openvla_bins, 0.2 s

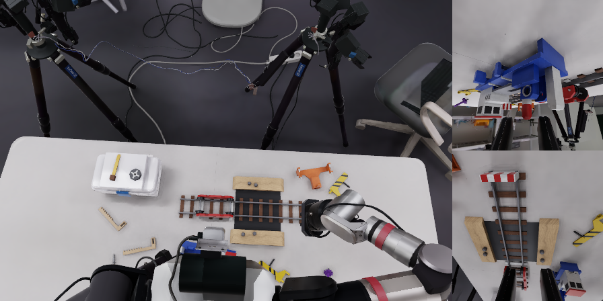R 264 238 1155, -23 28 93, -7 95 -30, 23. L -159 389 1184, 59 -10 80, -55 -77 31, 24. Camera 1358, -1 -37 -93

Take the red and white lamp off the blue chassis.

128 128 128 128 128 128 71 128 128 128 128 128 128 65
